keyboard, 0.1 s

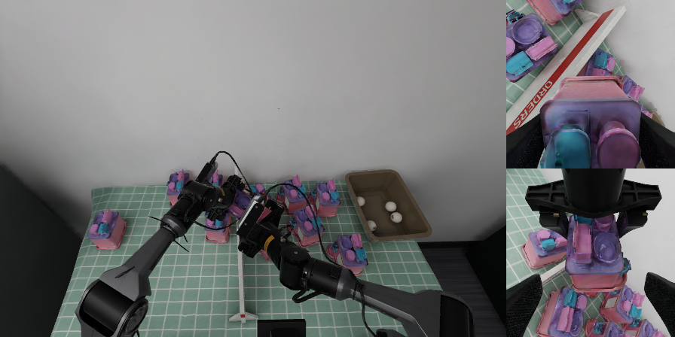R -3 626 365, -36 50 79, 54 -58 61, 99. L -67 669 460, 27 81 52, 54 -57 62, 76. Camera 919, 0 75 66, 100 1 0

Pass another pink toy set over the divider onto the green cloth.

R> a2 f2 w4 L> x16
